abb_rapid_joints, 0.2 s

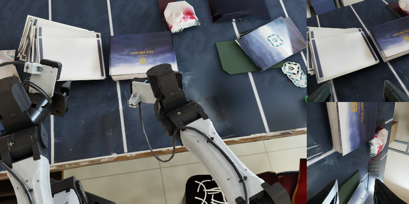R joints 47 104 80 -18 21 -75, 385 97 170, 72 26 -64, 58 27 77, 40. L joints 40 44 45 -35 25 22, 247 346 237, 84 16 -52, 14 -99 -9, 57. Camera 1 9 915, 38 13 -92, 34 -94 1
T_ROB_R: MoveAbsJ [47.1,104.3,79.5,-18.3,20.6,-75.2], vmax, fine, tool0;
T_ROB_R: g_MoveTo 39.6;
T_ROB_L: MoveAbsJ [40.0,44.4,45.0,-35.0,24.9,22.0], vmax, fine, tool0;
T_ROB_L: g_MoveTo 56.5;

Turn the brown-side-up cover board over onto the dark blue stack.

Stop;
